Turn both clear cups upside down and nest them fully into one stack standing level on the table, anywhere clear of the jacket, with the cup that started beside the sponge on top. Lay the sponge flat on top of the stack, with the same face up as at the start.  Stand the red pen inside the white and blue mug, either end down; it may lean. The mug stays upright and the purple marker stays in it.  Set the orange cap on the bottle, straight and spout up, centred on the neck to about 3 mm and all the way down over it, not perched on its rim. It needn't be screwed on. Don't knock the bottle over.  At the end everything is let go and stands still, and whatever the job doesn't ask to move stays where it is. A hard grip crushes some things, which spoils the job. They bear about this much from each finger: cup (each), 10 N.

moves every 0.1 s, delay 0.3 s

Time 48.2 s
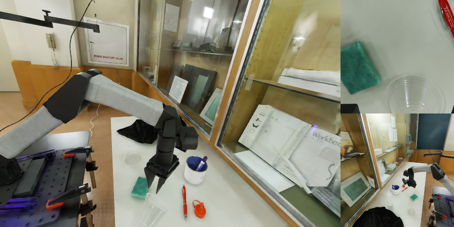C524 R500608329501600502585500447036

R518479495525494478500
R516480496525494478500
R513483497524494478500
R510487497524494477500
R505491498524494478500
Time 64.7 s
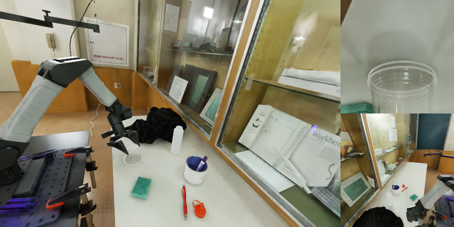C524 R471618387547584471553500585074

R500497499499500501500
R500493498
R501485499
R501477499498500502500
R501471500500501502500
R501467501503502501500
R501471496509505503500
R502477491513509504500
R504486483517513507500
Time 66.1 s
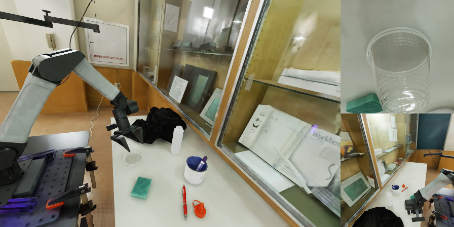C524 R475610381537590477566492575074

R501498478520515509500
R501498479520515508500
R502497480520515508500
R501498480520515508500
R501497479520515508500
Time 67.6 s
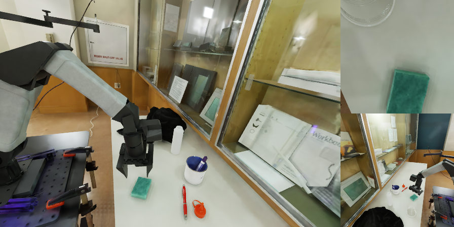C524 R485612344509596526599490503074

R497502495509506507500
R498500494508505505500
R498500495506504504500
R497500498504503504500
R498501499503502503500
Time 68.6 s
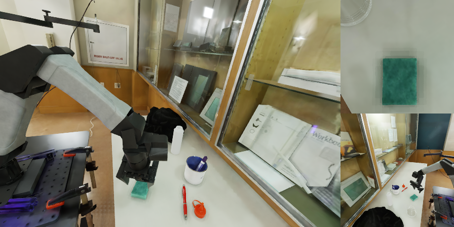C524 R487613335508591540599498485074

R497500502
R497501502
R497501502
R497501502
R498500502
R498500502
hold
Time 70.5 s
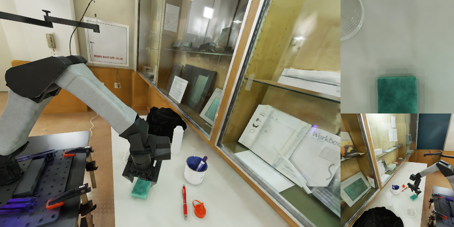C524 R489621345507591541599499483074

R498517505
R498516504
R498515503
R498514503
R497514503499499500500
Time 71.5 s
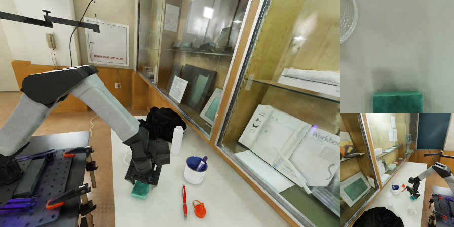C524 R490629348507591541599500483074

R496507501
R496506501
R497505501
R497505501
R497505501
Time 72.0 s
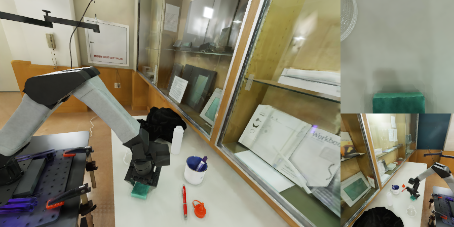C524 R489630348507591541599500483074

R497504501
R498503500
hold
R501501498
R501501498
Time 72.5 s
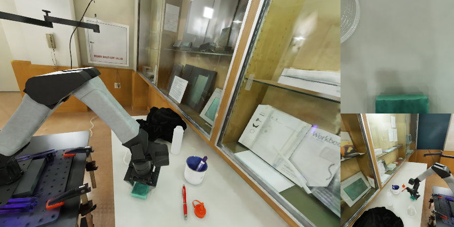C524 R488631348507591541599500484074

hold
hold
R500500499500500500471
R500499499500500500471
R500499499500500500484
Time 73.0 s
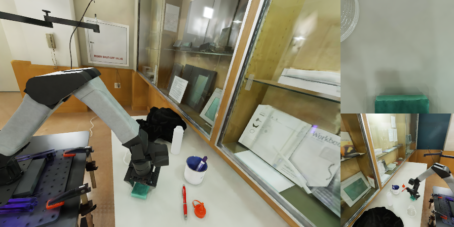C524 R489632348507591541599499484074

hold
hold
hold
hold
hold
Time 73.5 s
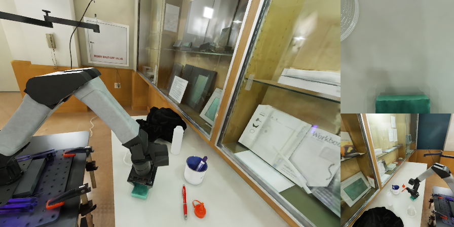C524 R489632348507591541599500484048

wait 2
R498495500500501501500
R497492499
R497481501500505502500
R497471503500508502500
R497460510500514501500
R499451517500519498500
R498448525501523497500
R493451529501525498500
R491457529501527499500
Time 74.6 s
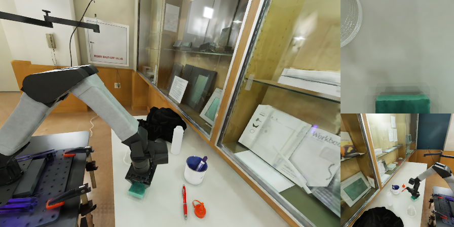C524 R486628348506592539597504476048

R491461528501529499500
R491464529501530498500
R492465530502531497500
R493468531502532496500
R493471532503532496500
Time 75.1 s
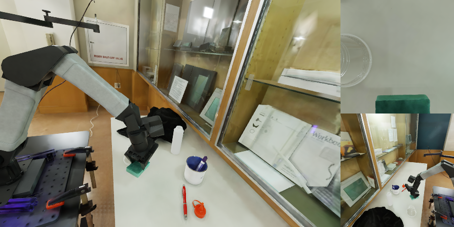C524 R482612361517593534586503449048

R493477532503533496500
R493482532503533496500
R492488532503533496500
R492491532503532496500
R493494531504529495500
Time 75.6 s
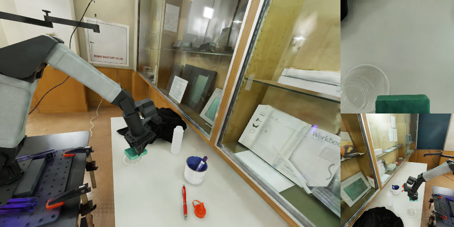C524 R477606372527593526567501426048

R495496528504524495500
R498498522504520496500
R500502517503514497500
R502505513502509498500
R502507511502505498500
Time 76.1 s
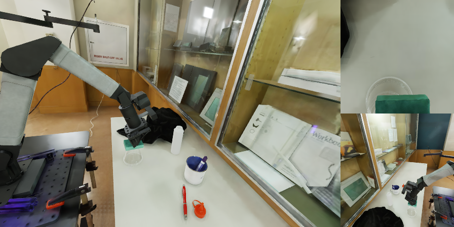C524 R472606384536592517543500410048

R502508509502503498500
R503507508502501498500
R503508506
R502508505
R499508503
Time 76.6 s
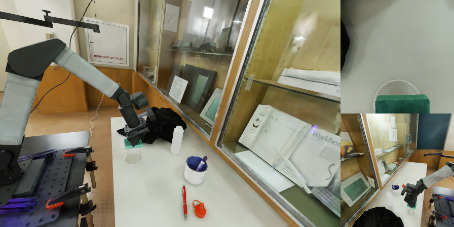C524 R471608388538591514535500406048

R498507502500500500500
R499505503
R500502504
R501501504
R501500504
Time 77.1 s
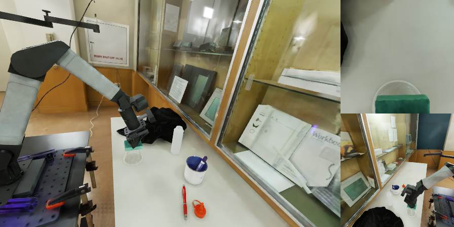C524 R471611387538591514535500406048

R501500504
R501500504
R501500504
R501500503
R501500502
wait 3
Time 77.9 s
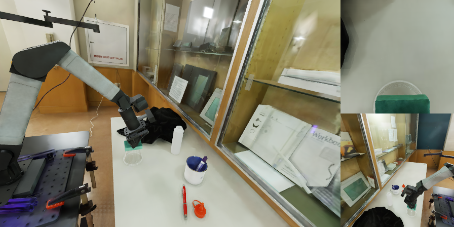C524 R471611388538591514536500407048

hold
R500500499500500500526
R499500499499500501526
R498497498499500502516
R497495498
R498487498498500502500
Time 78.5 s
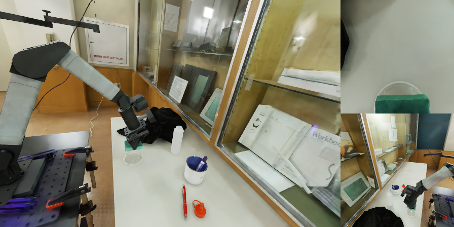C524 R471611388538591514535500406066

R499480499
R502473500500502502500
R504471499501504501500
R508475496503511502500
R513479493504516503500
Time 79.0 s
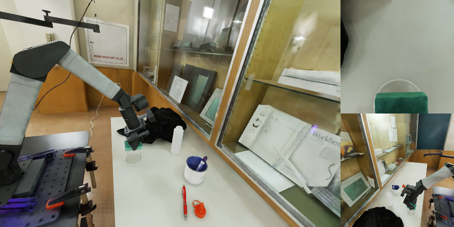C524 R471610388537592513535499406074

R520485490505522504500
R526491487506526505500
R526499484505527506460
R523503483505527508460
R522502482505527507467
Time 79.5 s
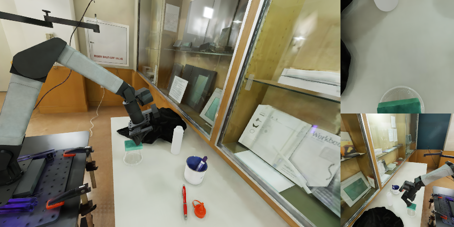C524 R476603389538592512521504402074

R524500483506527506489
R525499482506527506508
R525499481506527506500
R524501480506527506500
R523502480506527506500
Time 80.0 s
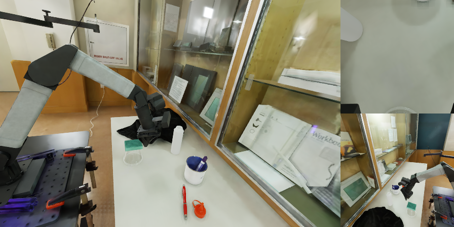C524 R488604383536593506487511401029

R522502478506527506500
R522502477506527505500
R521502476506527505500
R521502475506527505500
R522503474506527505500
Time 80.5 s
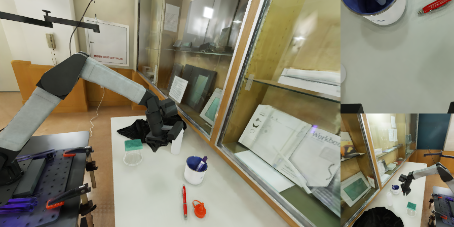C524 R501606376533594500452517414027

R522503473506527504500
R520504471506527504500
R519504469506527504500
R518505468506528504500
R519505468506528504500
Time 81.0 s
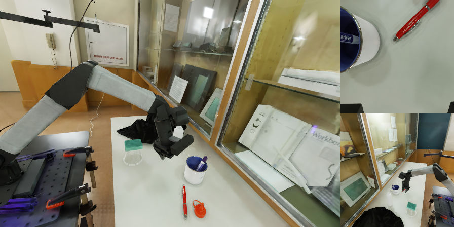C524 R511608366530595495426520436027

R518505467506528504500
R517505466506527504500
R513506465506526504500
R510506467505524504500
R506505474504520504500
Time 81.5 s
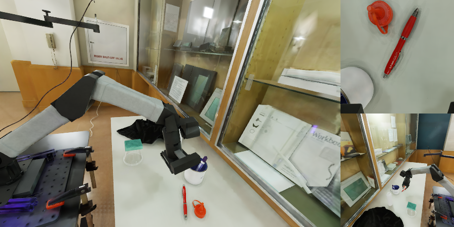C524 R520610355527596492410522463027

R504503479504516503500
R503502483503513503500
R503501484503511502500
R504501485503510502500
R502501485503509502500
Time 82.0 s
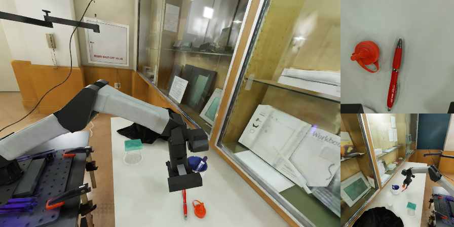C524 R525613344522597489403521490027

R500501488502507502500
R500500490502505502500
R501499491502503501500
R503499491501503501500
R502499491
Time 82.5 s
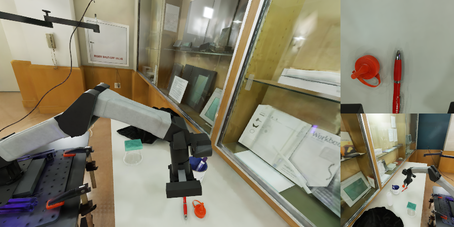C524 R527613340521597489402521499027

R501499492
R498499493
R496499494
R497499495
R497499495
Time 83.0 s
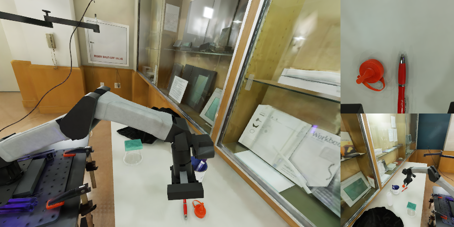C524 R529613339522597488403522501027

R498499495
R498500495
R499500497
hold
R499500502
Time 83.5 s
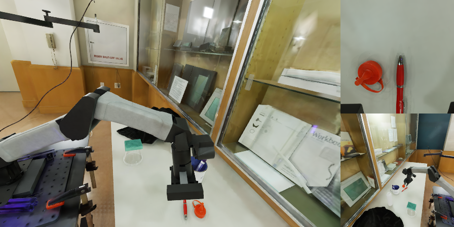C524 R528613338521597488402521502027

R500500503
R500500502
hold
hold
R504504500500500498500
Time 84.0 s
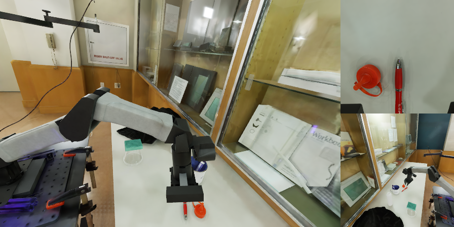C524 R528613337520597488402520502027

R507509498
R510520494
R511530492500501498500
R510526492
R509523491
R509517491500501497500
R509516493
R505519493
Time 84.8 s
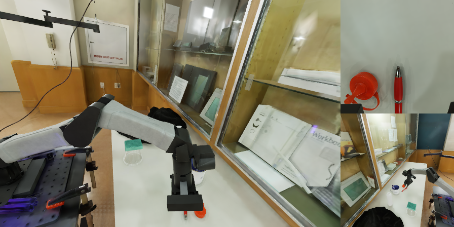C524 R529621336519597488402520503027

R503519494
R503516495
R503514495
R502514495500499500500
R502514495
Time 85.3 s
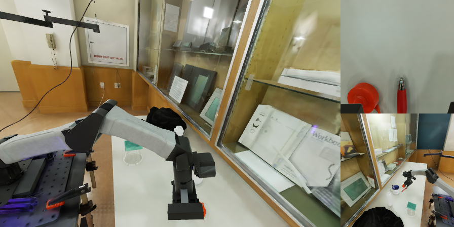C524 R531627334521597488403522505027

R502510495
R504506495
R506501496
R507500497
R506500496
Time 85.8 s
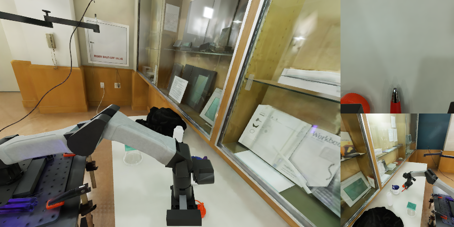C524 R530632333519598489402520505027

R506500496
R505500497
R504501497
R504500497
R504500497
R501501498
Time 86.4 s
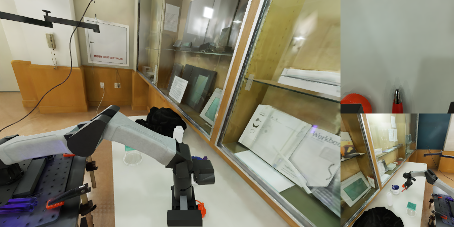C524 R531632333520597489402520504027

hold
hold
hold
R498501501
R498501501
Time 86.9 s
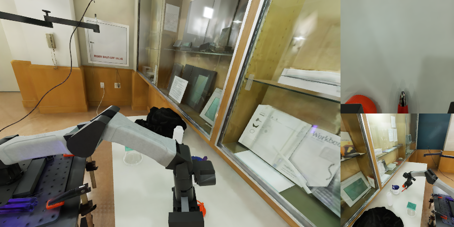C524 R533631333522597489403523504027

R498501501
R498501501
R498501500
R498501501
R498501500
R498501500
R498501500
hold
R498501500
R498501500
hold
hold
R499501500500500501479
R499501500500500501479
R499500500500500501490
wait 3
